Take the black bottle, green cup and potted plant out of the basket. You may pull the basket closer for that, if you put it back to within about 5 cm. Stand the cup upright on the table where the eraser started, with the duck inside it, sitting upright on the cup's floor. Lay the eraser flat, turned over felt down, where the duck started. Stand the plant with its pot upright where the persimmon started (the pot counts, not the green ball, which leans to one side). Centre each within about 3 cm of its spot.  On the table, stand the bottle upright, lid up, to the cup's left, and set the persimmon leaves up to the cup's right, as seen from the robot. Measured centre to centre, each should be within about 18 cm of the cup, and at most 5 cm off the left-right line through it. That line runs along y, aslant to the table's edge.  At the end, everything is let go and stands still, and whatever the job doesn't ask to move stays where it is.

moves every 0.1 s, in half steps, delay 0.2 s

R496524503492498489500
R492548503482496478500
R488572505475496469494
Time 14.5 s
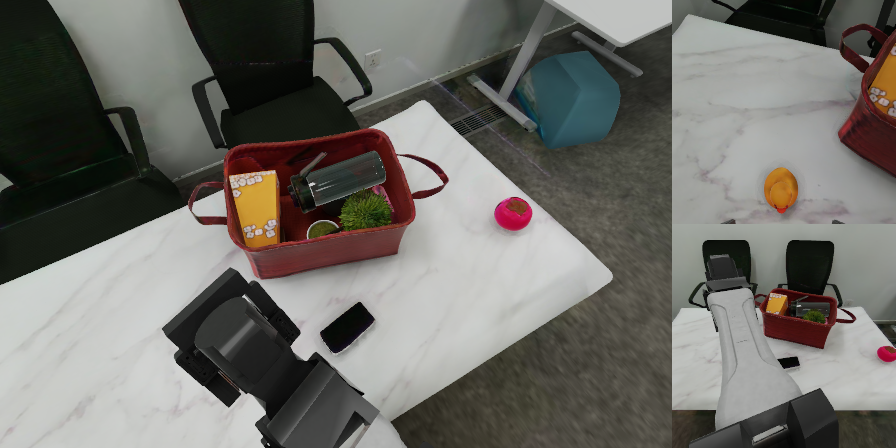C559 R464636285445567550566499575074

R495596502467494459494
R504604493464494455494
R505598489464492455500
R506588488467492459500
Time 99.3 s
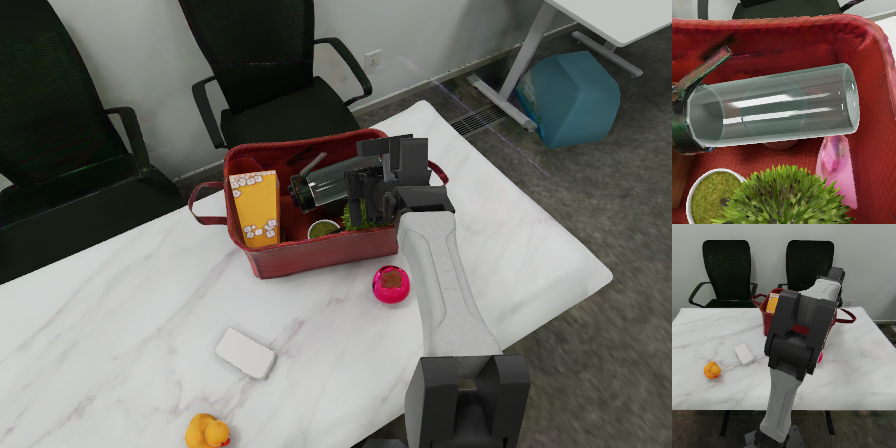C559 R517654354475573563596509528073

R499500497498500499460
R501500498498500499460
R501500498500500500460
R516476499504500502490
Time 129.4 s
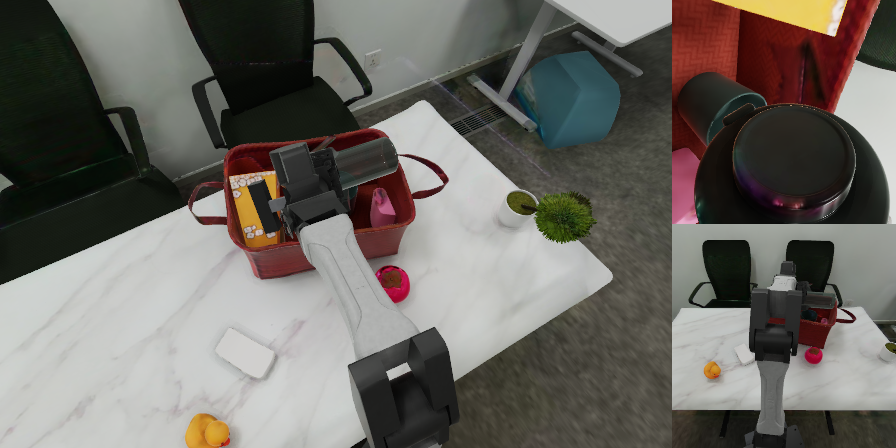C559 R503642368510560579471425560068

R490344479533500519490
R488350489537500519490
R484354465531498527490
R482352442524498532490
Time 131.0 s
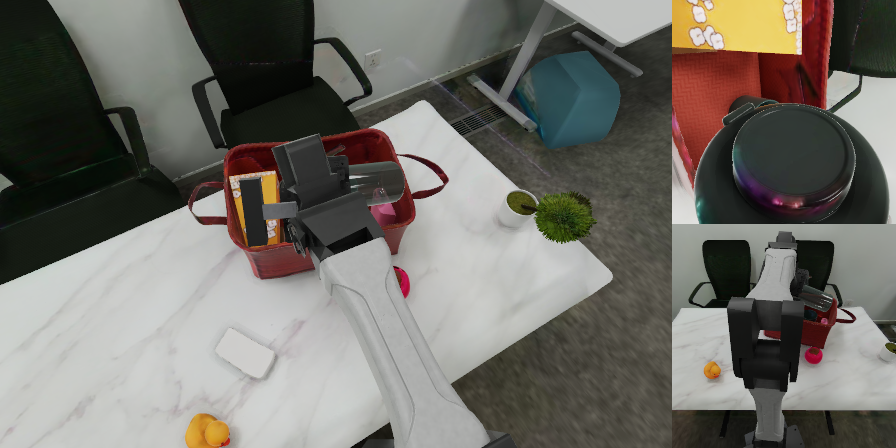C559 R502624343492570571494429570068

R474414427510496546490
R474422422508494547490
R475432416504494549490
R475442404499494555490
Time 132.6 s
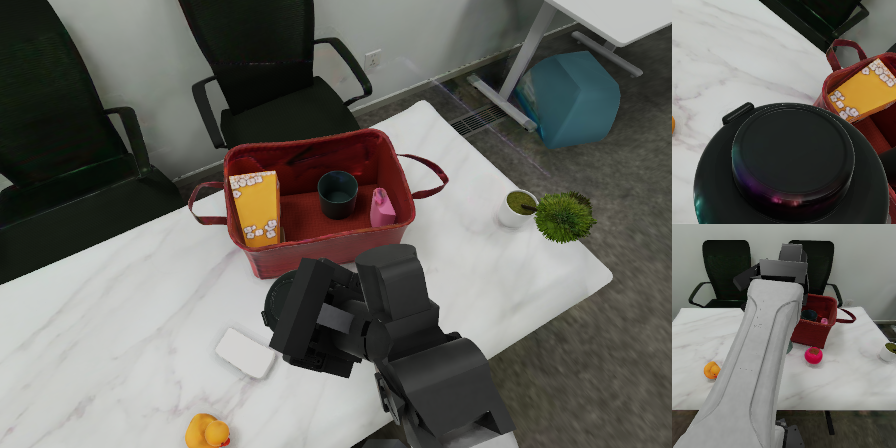C559 R493628290437566541534476591068

R462488474517496547490
R461490480519496546490
R462496483521496547490
R466476496524496537490
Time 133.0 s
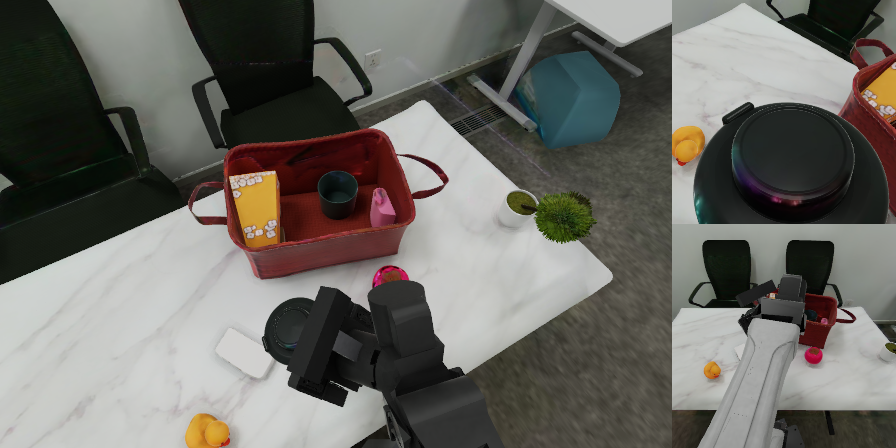C559 R490638282427559536537490592068

R467474499524496537490
R466476501528496539490
R468492493525496539490
R472482497524496532490
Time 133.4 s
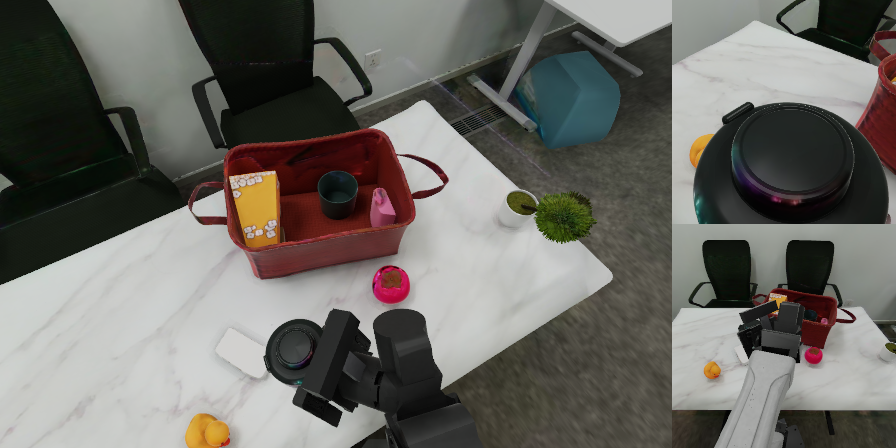C559 R488646276420550533539500592068

R476470512527496527490
R479464523534496522490
R482470522533496519490
R486470520532498516490
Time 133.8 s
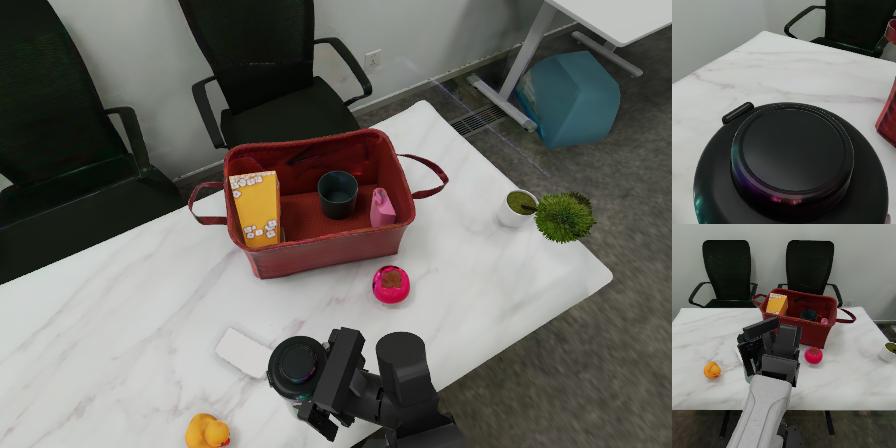C559 R486654272416544531538508592068

R486464520532498516490
R486460522533498514490
R486460522531498514490
R486460522531498514490
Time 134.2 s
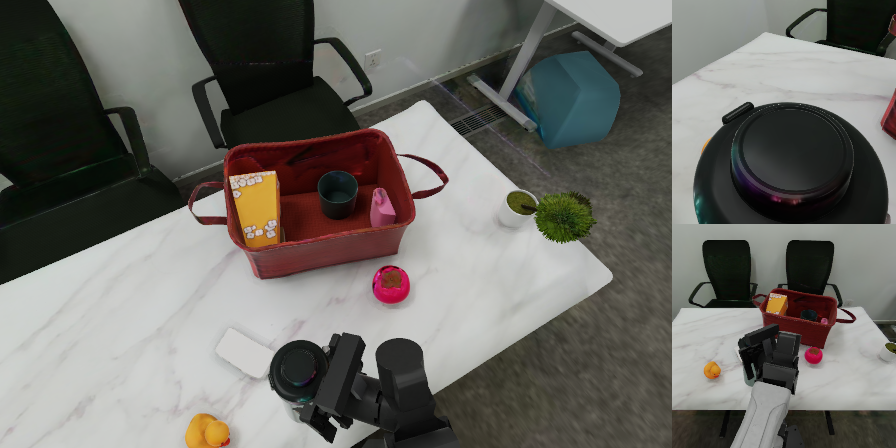C559 R485658272414542531538509592068

R487462521531498514490
R487460521531498514490
R489454521532498512490
R489448521530498511490
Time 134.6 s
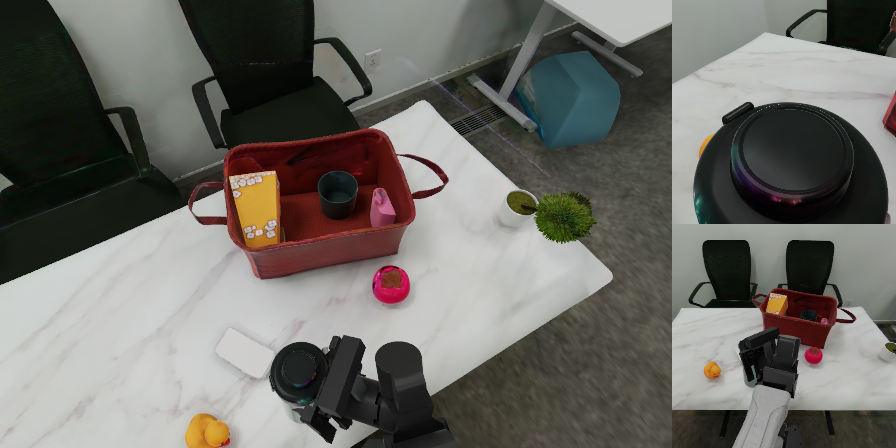C559 R485661272414541531538510592068

R488446523530498511490
R489446521530498511490
R489446521530498511490
R489446521530498511490
R489446521530498511490
R489446521530498511490
R489452521529498510490
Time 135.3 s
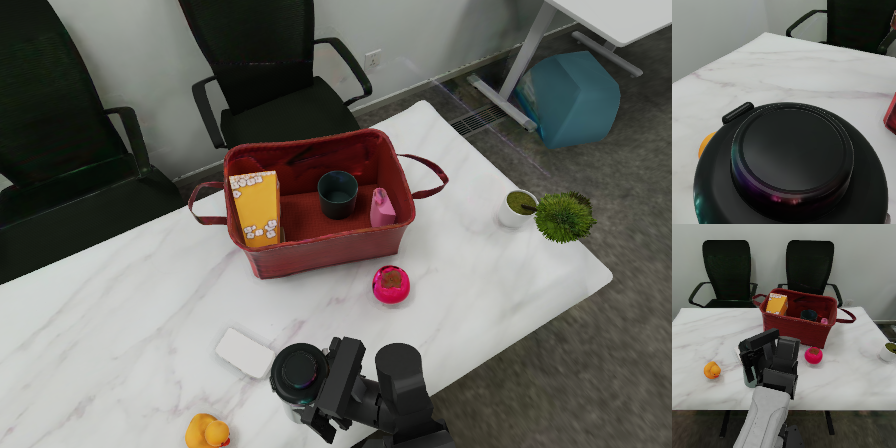C559 R485661272414540531538509592068

R492462521523498507490
R494474517515498505490
R495480513512500504490
R496482512512500504490
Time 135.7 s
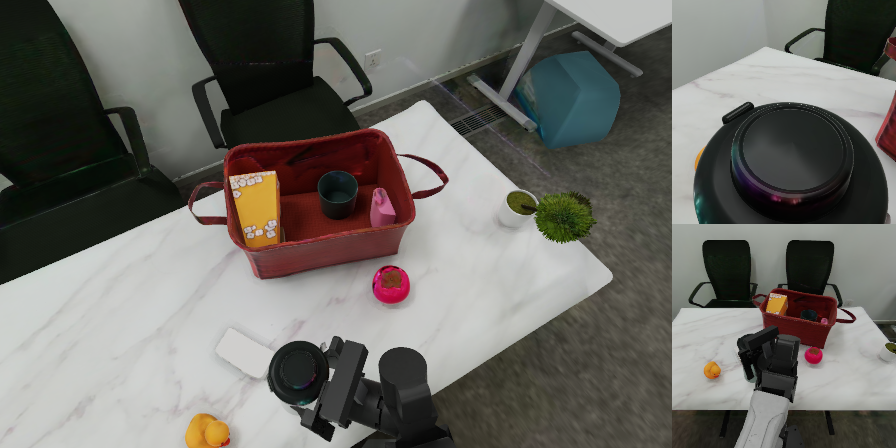C559 R484657273412535534537503593068

R496484512510500503490
R496484512512500504490
R496484512510500503490
R496484512511500501490
R498486513511500501490
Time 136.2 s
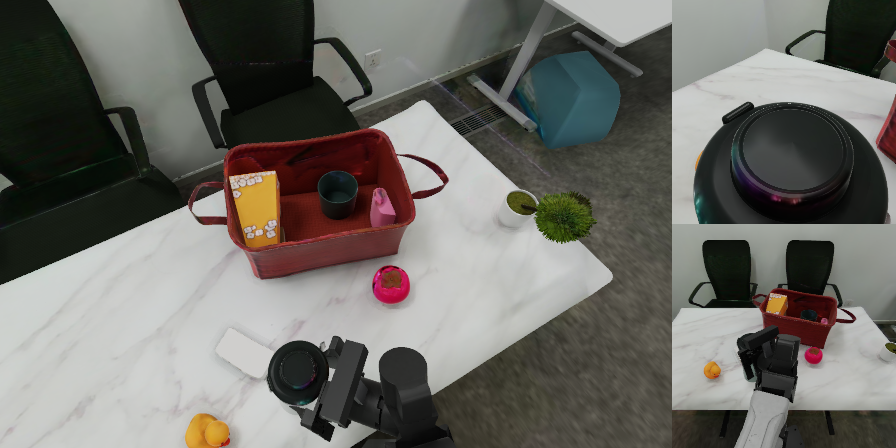C559 R484657273412534534537503593068

R498484513511500501490
R496484512511500501490
R496486512511500501490
R498486513511500501490
R498486513511500501490
R498484513511500501490
R498484513511500501490
R493502514513500497490
R488516514514500494490
R489520517514502494490
R495526520513504491490
R498522526515506492490
R499518529515506492490
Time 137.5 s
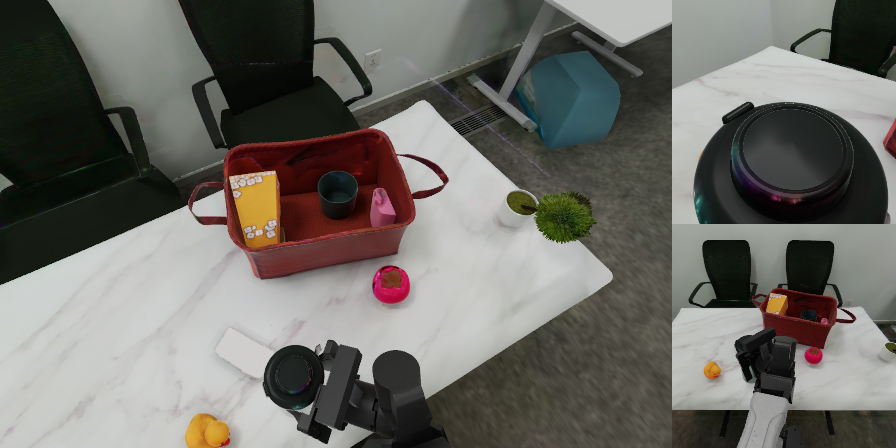C559 R482659272412535532534502594068

R498514526514506494490
R501512525513506496490
R500512522515506497490
R500514522513504496490
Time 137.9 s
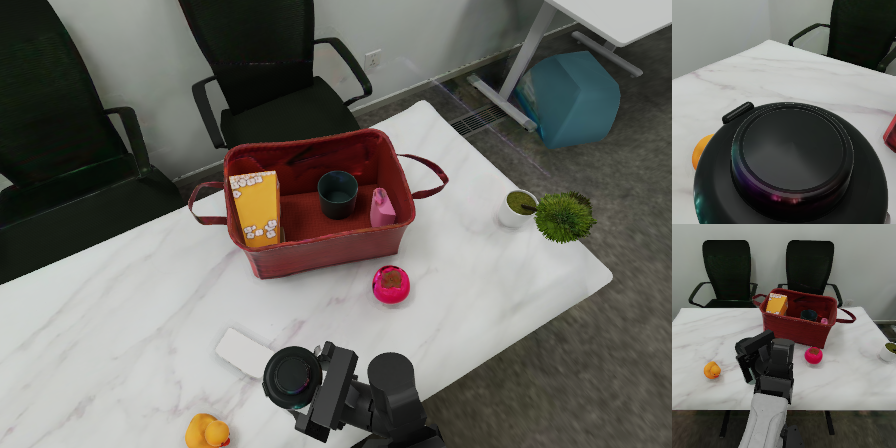C559 R482663272413536532535501594068

R501518521513504496490
R503518520511506496490
R504516518509506496490
R505516516505506494490
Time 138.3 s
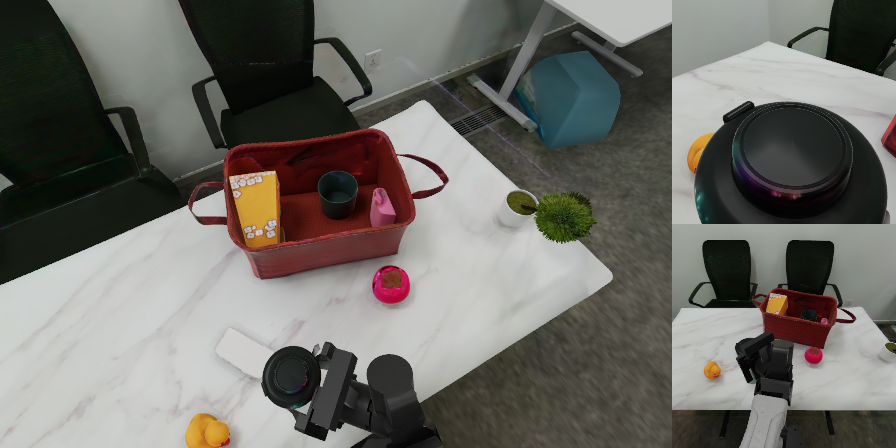C559 R481663273412534533535498594068

R506516514504506493490
R506516514504506493490
R506516514504506493490
R506516514504506493490
R506516514504506493490
R507516513504506493490
R507516513504506493490
R506514510504506493490
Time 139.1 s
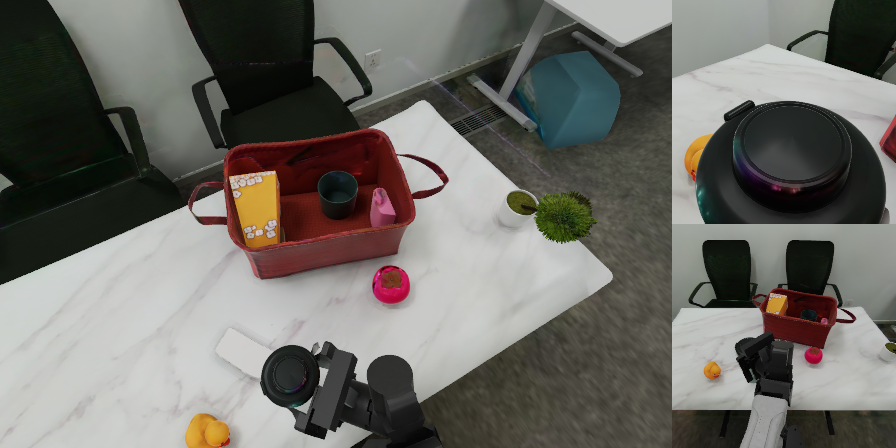C559 R481663274412533534535497594068

R506514510504504493490
R506514510504504493490
R506514510504504493490
R506514510504504493490
R506514510504504493490
R506514510504504493490
R505514507503506495490
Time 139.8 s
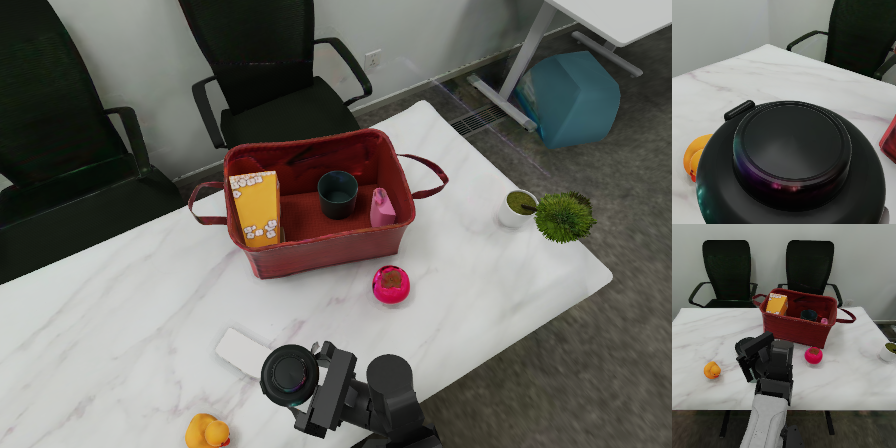C559 R481664274412533534535496594068

R506512505501506494490
R506514505501506494490
R508512506500506496490
R508512506500506496490
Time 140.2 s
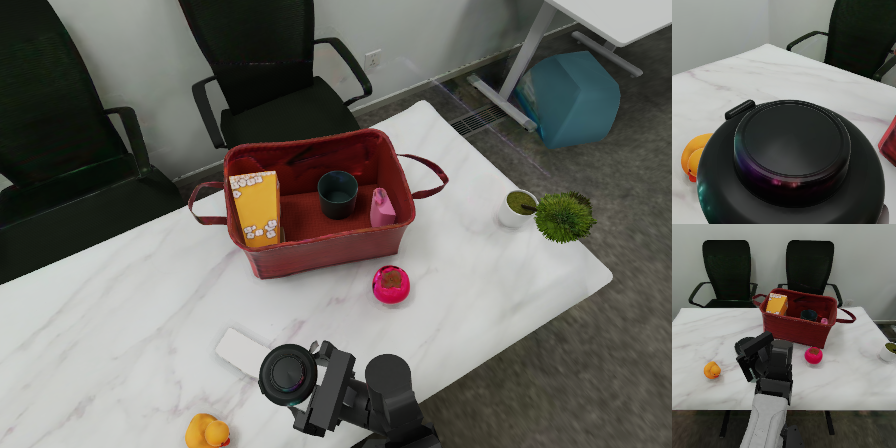C559 R481664274412533534534495594068

R508512506500506496490
R505508503499504497490
R503502499498502499490
R503504499498502499514
R503504499498502499506
R502504501498502499506
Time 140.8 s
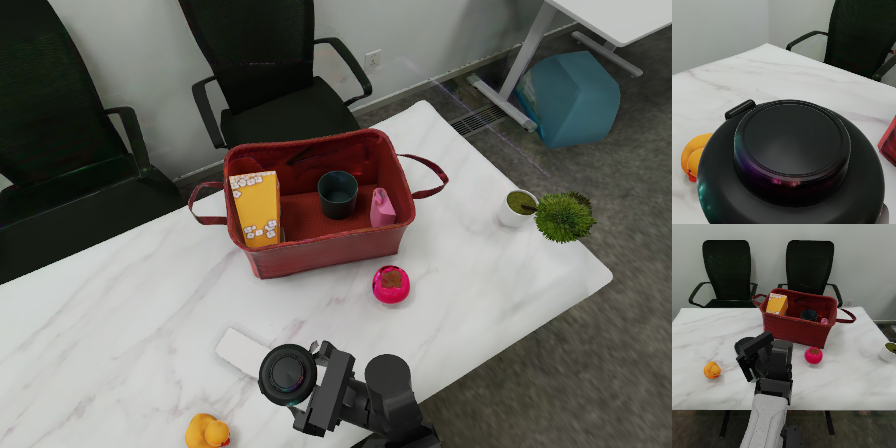C559 R481664274412533534534495594068

R503504499
hold
hold
hold
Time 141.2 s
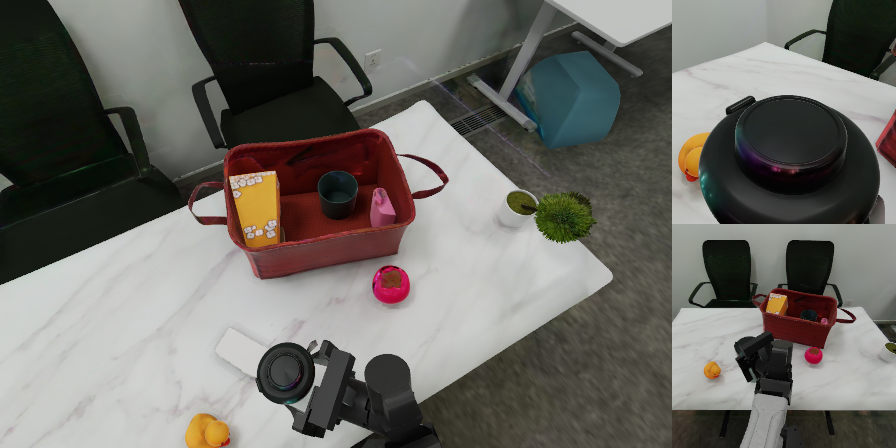C559 R481664275413534535535495593073

R510498494497512496500
R519496489494522495500
R528494485493532492500
R531496482488536492500
R534500481482540491500
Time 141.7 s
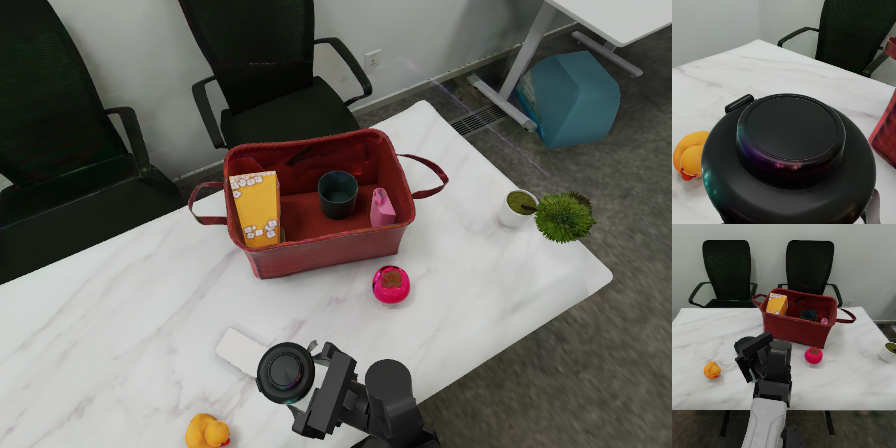C559 R482663275415535540540492591073

R536502482480542490500
R537468485480540490500
R539432489481538488500
R539386493485534490500
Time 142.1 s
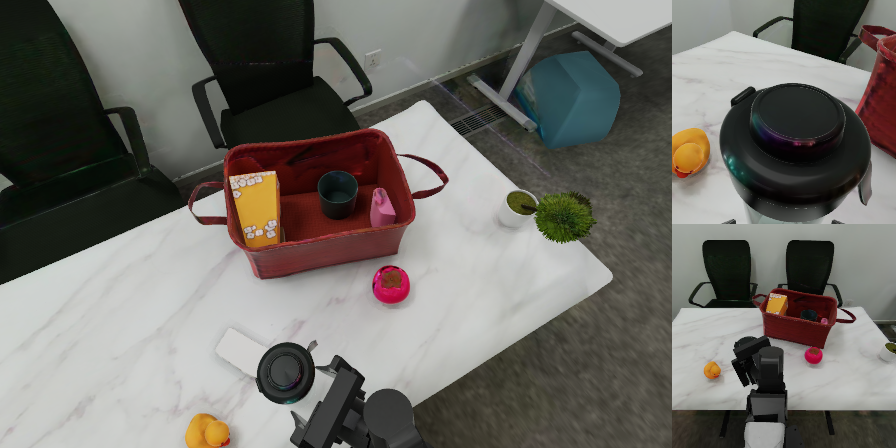C559 R486663271423540550552493585073

R537368489484528487500
R538376488479524485500
R539390486475522483500
R538426510478520486495
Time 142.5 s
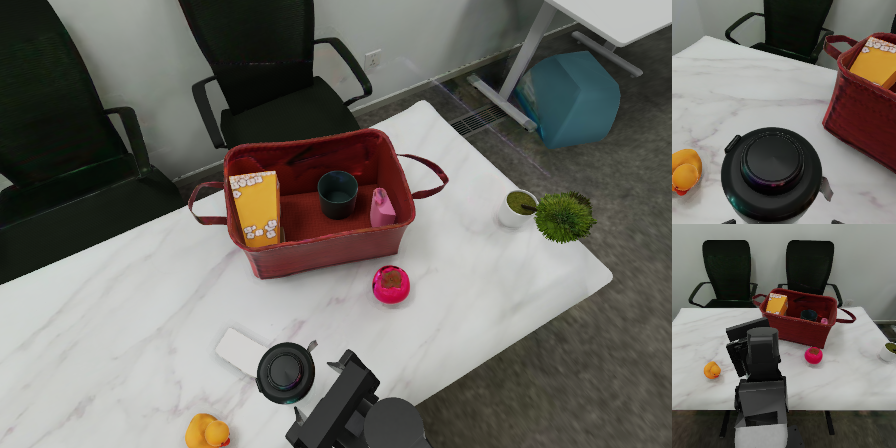C559 R490644272433544559563492577073

R536454531480518490495
R531478540482514491500
R518482549488504494496
R503474555496498500494
